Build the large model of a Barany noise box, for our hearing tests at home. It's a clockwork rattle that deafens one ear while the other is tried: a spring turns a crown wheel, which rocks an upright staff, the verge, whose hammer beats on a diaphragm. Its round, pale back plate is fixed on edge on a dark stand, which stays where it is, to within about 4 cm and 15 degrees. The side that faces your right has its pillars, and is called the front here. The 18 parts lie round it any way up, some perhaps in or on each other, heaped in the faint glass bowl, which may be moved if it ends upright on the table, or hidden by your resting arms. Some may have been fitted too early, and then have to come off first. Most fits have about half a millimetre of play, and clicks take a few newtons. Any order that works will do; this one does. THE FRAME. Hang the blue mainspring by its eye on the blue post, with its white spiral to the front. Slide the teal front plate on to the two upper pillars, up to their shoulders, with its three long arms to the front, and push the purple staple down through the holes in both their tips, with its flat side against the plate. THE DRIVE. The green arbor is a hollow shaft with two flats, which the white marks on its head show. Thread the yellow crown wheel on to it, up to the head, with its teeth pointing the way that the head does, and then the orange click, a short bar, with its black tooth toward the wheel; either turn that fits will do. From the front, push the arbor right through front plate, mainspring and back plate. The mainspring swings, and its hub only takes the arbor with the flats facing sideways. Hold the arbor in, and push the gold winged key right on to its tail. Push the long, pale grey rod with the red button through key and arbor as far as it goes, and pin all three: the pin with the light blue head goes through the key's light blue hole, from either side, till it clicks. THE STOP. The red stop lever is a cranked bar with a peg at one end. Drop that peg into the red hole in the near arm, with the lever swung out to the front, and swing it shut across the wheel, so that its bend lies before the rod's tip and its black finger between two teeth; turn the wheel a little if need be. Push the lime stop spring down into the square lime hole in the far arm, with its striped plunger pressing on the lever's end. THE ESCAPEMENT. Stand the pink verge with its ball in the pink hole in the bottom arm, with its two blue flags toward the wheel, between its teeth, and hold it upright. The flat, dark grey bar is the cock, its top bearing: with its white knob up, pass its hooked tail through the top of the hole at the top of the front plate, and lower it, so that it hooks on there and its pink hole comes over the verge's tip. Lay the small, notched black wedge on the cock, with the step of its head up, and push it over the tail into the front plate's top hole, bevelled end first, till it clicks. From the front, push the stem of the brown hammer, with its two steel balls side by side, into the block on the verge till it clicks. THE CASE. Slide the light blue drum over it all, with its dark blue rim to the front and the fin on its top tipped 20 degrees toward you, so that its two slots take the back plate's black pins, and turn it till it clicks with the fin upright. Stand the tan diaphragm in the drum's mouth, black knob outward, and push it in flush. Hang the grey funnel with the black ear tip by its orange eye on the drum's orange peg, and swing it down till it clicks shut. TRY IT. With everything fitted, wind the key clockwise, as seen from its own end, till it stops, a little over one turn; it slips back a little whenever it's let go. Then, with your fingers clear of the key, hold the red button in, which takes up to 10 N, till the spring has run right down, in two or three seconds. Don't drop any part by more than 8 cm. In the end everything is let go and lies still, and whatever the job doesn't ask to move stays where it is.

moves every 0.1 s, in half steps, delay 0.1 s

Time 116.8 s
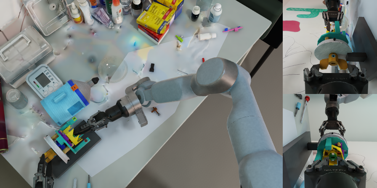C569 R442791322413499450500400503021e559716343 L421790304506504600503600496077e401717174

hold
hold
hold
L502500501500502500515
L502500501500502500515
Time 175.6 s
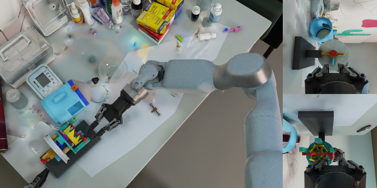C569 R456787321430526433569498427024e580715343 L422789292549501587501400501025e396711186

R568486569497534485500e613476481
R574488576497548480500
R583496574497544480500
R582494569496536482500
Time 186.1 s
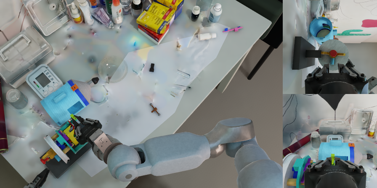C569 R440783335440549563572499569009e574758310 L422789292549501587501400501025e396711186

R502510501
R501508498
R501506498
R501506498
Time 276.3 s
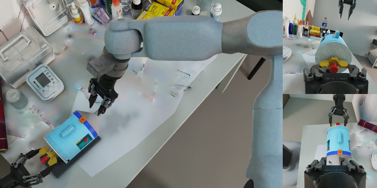C569 R463757332464586464431501573034e573666347 L423791304573526564568488427078e397716190

L501498503532500552500
L501496503535498549500e503482441
L501496503536496548500e509490439
L501496503536494548500
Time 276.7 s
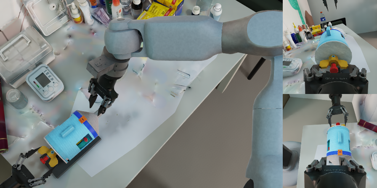C569 R463757332464586464431501573034e573666347 L423791304560535572564532430078e397711179

L501494503536494548500
L501494503539494547500
L501494503540494545500
L501494503542496541500
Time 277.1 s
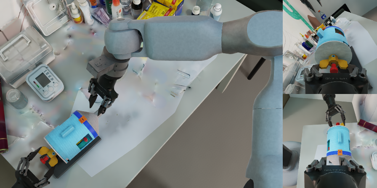C569 R463757332464586464431501573034e573666347 L422791305545532583547571447078e399710171

L499494502545500539500e514532485
L499496502546504537500e515544497
L499496502547506535500
L499496502546506537500
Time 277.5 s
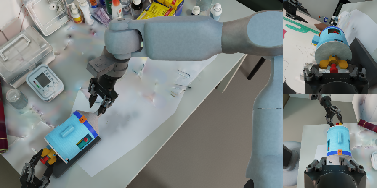C569 R463757332464586464431501573034e573666347 L422791305540518590524592471078e401715169

L499496502545504539500
L499498502546504542500
L499498502546506542500
L499498502543510540500
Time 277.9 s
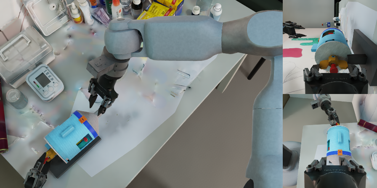C569 R463757332464586464431501573034e573666347 L422790305542498590490599508078e404725174

L499498502540514541500
L500498500538518544500
L500500500537520546500
L499500502536518548500e510530550
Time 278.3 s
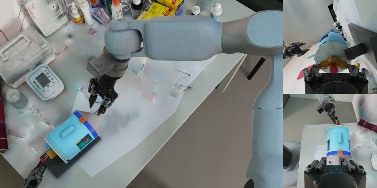C569 R463757332464586464431501573034e573666347 L422790305556489582462585537078e406732183

L499500502534516549500e509522543
L499500502519508528500
L496498503505502507500
hold
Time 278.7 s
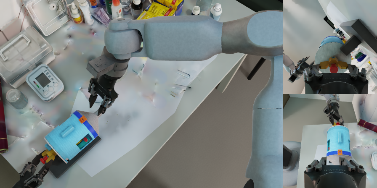C569 R463757332464586464431501573034e573666347 L422789305564490576449569551078e407735189

hold
L499498502500500500524
L499498502500500500524
L499500502500500500519
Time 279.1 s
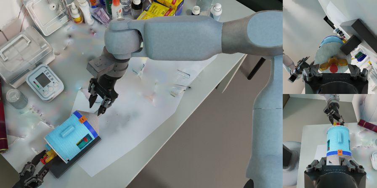C569 R463757332464586464431501573034e573666347 L422789305564490576449569552096e407735190

L500502500500500500505
hold
hold
hold
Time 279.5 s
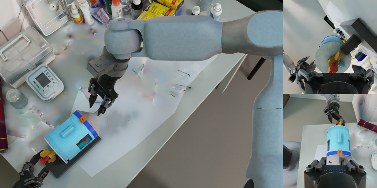C569 R463757332464586464431501573034e573666347 L422789305564490576449569552101e407735189

hold
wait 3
L497500496486494479500
L496502494474488460500
L503504490468484452500
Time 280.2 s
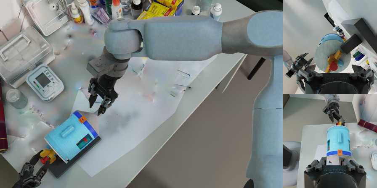C569 R463757332464586464431501573034e573666347 L420790305558489581457580542101e407734186

L508500497468484452500
L512496499466486456500
L513494500464486457500
L513492497461490458500
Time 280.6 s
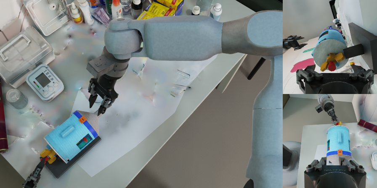C569 R463757332464586464431501573034e573666347 L419791305545493589479596518101e407731177

L517492497459494457500
L513492500459498457500
L516492499460500459500e492464471
L511492501459498461500e492464476
